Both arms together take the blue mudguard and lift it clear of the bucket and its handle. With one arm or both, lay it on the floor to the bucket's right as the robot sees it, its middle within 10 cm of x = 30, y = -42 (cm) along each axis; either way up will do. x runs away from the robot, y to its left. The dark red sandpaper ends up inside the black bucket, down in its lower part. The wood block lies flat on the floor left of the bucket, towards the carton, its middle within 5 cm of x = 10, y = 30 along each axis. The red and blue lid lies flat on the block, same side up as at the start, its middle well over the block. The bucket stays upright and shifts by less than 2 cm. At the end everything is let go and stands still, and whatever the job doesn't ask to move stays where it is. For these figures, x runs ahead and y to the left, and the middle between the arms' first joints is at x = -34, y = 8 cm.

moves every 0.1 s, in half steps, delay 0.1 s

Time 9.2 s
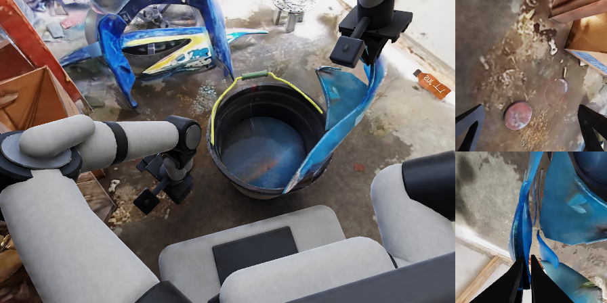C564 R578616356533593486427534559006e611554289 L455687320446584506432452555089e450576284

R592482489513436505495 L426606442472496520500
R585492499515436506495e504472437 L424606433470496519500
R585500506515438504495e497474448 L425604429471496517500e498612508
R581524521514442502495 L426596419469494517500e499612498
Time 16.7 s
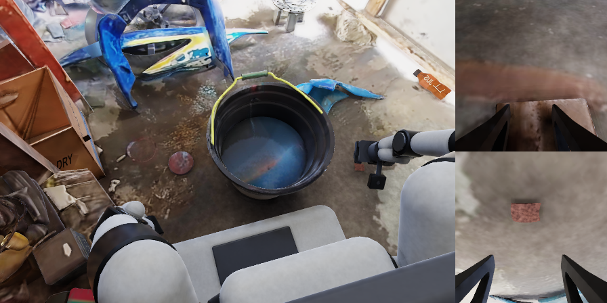C564 R615728356505596529401501512062e612604303 L409734259436551442432499573039e456633279

R488526482495498503500 L506510500
R480516491 L506510500
R484510490 L509510498
R488510489 L511510499
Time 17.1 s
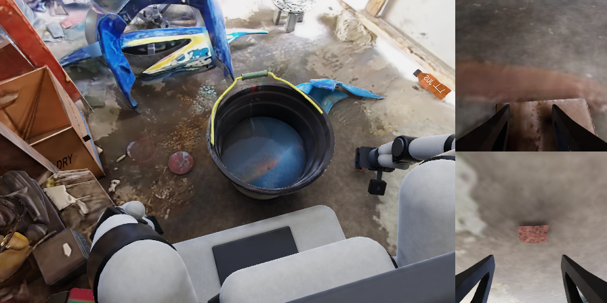C564 R616731353505596527401502512062e611607303 L409734259436551442432499574039e456633279

R488510489 L509510498
R488510489 L506510500
R491506494 L506510500
R493506494 L509510498
R497504495 L511510499
R497502497 L509510498
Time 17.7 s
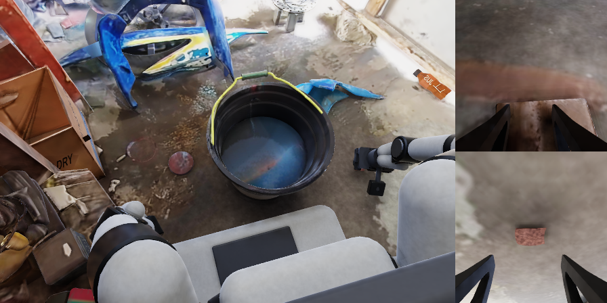C564 R615732353504596526401501512062e611607303 L409734259436551442432499574039e456633279

L507510498
L506510500
L506510500
L509510498
L511510499
L509510498
L508510500
R498508499 L514506508503504495500
R499518498 L525504515504504491500
R497528495 L532504527507506489500
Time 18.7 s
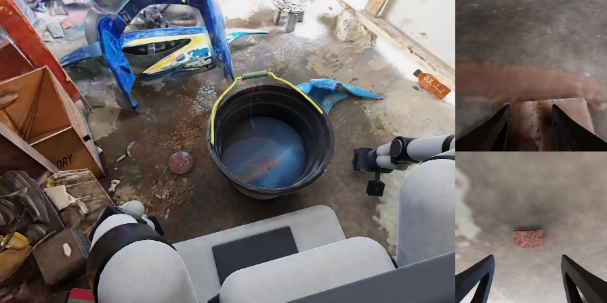C564 R615733353504597526401501511062e611608303 L410733259435551444434499575039e456632279

R502532494 L537504532509504490500
R503528497 L535504534509504490500
R500522500 L535502532509504488500
R502512501 L535502534509504488500e486480505
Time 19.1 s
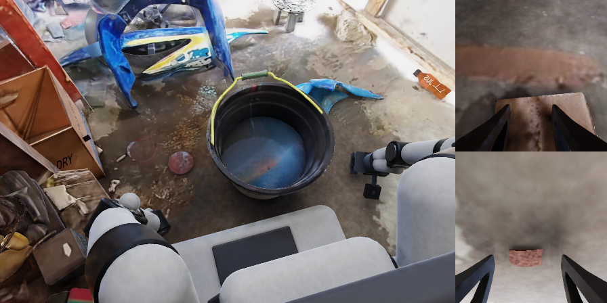C564 R614738352503597525401501511062e609612304 L416734265436557448437500578039e455628281

R502504501 L535502534509504488500e487482503
L529502530509506490500
R504500501 L530502528509506490500
R504500501 L533502531509504490500
